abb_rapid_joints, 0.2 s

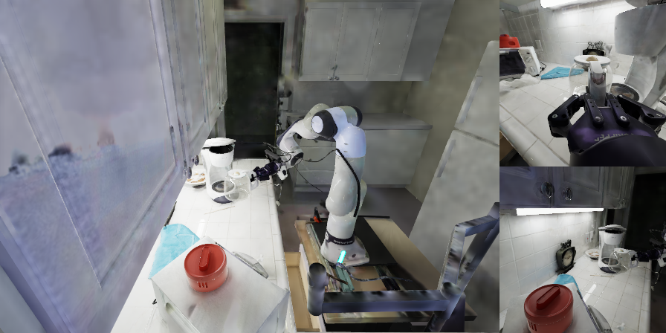R joints -45 6 -23 -138 82 96 37, 404 -317 346, 88 43 -21, 44 -90 0, 29. Camera 454 827 999, -3 -89 -45, -100 4 0
MoveAbsJ [-44.8,6.3,-22.8,-137.6,81.7,96.0,37.0], vmax, fine, tool0;
g_MoveTo 28.5;

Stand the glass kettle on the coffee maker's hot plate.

MoveAbsJ [-44.6,6.2,-22.6,-137.8,83.2,97.9,37.6], vmax, fine, tool0;
g_MoveTo 0.0;
